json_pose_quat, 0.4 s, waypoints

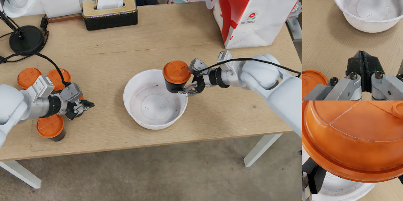R 659 -99 153, 38 67 -64, 87 -50 0, 67. L 596 189 175, 30 -58 -76, -89 -45 0, 0. Camera 175 54 1004, 44 -6 -89, -13 -99 0
{"right": {"position": [0.659, -0.099, 0.153], "rotation": [0.213, -0.783, -0.454, -0.368], "gripper": 0.067}, "left": {"position": [0.596, 0.189, 0.175], "rotation": [0.180, 0.799, -0.491, 0.296], "gripper": 0.000}}

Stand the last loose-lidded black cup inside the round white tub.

{"right": {"position": [0.654, -0.016, 0.089], "rotation": [0.235, -0.752, -0.506, -0.353], "gripper": 0.056}, "left": {"position": [0.608, 0.140, 0.173], "rotation": [0.192, 0.781, -0.520, 0.286]}}
